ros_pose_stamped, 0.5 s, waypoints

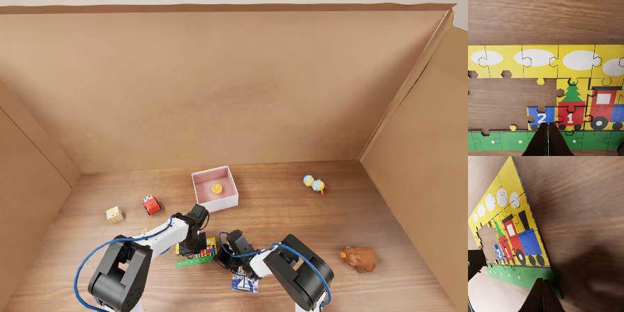R 259 32 14, 26 68 -68, -27 -63 -73, 2. L 285 110 32, 3 -2 -100, 12 -99 2, 3. Camera -47 -32 909, 70 -3 -72, -6 -100 -1
right_pose: {position: {x: 0.2586, y: 0.0321, z: 0.0138}, orientation: {x: -0.899, y: 0.180, z: -0.068, w: 0.393}}
right_gripper: {position: 0.0015}
left_pose: {position: {x: 0.2852, y: 0.1102, z: 0.0317}, orientation: {x: 0.998, y: 0.060, z: 0.014, w: 0.010}}
left_gripper: {position: 0.0028}

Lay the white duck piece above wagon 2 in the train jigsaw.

right_pose: {position: {x: 0.2577, y: 0.0301, z: 0.0101}, orientation: {x: -0.902, y: 0.184, z: -0.068, w: 0.384}}
right_gripper: {position: 0.0029}
left_pose: {position: {x: 0.3452, y: 0.1438, z: 0.0619}, orientation: {x: 0.980, y: 0.199, z: 0.003, w: 0.003}}
left_gripper: {position: 0.0462}
